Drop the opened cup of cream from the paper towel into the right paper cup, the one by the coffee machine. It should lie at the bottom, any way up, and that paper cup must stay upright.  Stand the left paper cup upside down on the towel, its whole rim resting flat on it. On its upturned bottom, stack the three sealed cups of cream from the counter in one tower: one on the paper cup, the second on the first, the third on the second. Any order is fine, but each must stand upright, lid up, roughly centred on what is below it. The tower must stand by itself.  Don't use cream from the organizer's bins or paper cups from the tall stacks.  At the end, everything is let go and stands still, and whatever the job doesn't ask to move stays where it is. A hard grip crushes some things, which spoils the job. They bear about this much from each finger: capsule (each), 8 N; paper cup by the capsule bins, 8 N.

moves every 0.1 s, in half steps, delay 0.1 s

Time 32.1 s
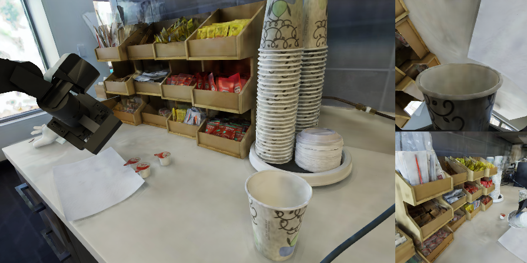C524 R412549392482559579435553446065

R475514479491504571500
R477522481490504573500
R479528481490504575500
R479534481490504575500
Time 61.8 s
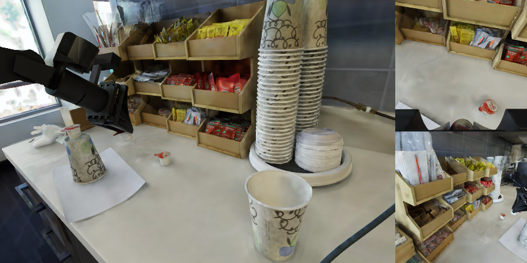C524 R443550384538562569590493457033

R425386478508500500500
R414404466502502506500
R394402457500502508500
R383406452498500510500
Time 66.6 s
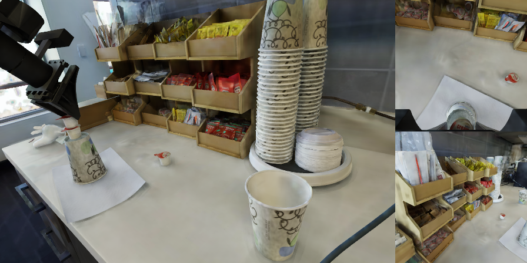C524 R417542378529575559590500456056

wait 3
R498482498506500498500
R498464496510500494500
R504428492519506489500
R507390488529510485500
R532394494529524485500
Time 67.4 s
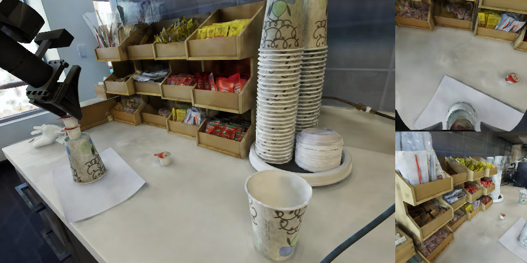C524 R418540378529574560590500456055

R552406499529538489500
R570448505520550493500
R588480508514556497500
R603506515508560500500
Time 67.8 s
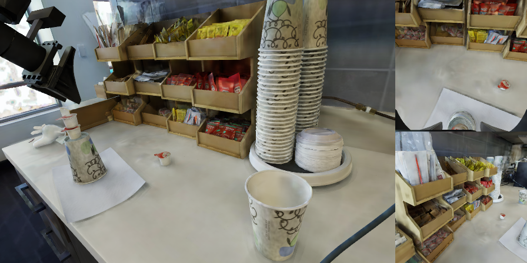C524 R422532380539569561583503444055

R607518519508562502500
R607520517510562500500
R605514515512562495500
R585494510514548491500
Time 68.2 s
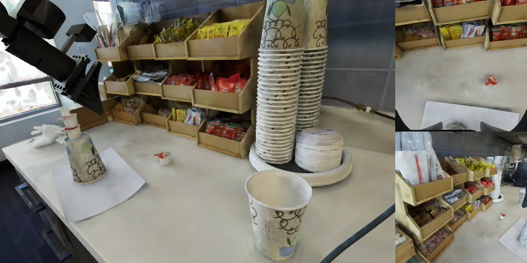C524 R434542382548574547565505424055

R585496510513548489500
R589502510511548489500
R581498510511544489500
R584512506509544490500
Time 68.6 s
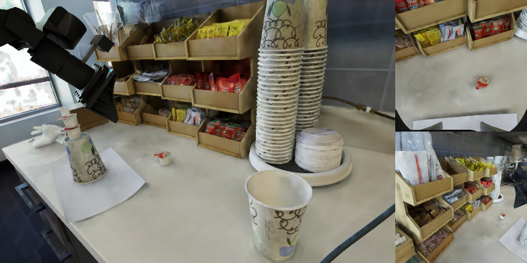C524 R443548384555574537550505414055

R586520502509546490500
R582510504509542488500
R584518502509544488500
R582520502509544486500
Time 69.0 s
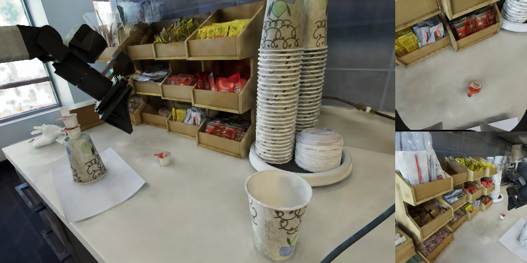C524 R450556384560576526536504407055

R578520500507542486500
R568504501509534486500
R558500499507526486500
R550496498507522486500
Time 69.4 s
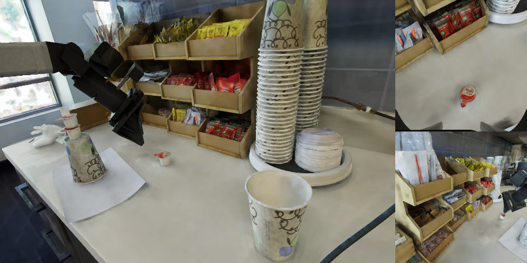C524 R456564383562577516523502403055

R546496500505520488500
R542502500503518490500
R540504498503516490500
R538498496503514490500
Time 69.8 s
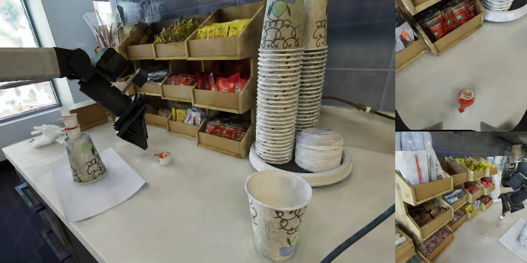C524 R457568383563577513519501402055

R536494496503512490500
R534498496503512490500
R532502496502510492500
R532500496502510490500
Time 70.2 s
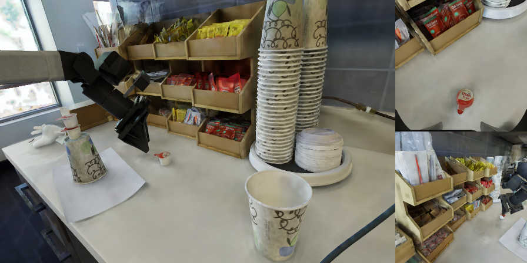C524 R458569383562577512518500402055

R532496496502510490500
R532494496503510490500
R530490497503510490500
R530490497503510490500
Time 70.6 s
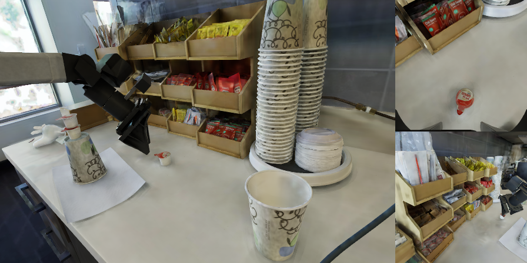C524 R458570383562577511517500401055

R530490497503510490500
R530490497503508490500
R526490499504508492500
R520488499504506492500
R510490503504502496500
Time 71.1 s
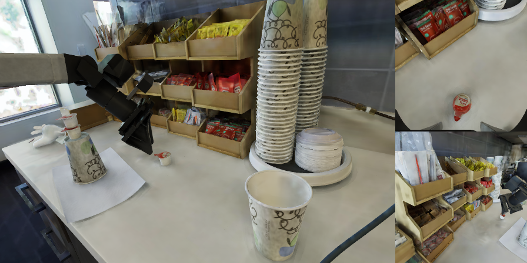C524 R461570382565576509513500401055

R504490506
R502492504
R500494502
R498496502
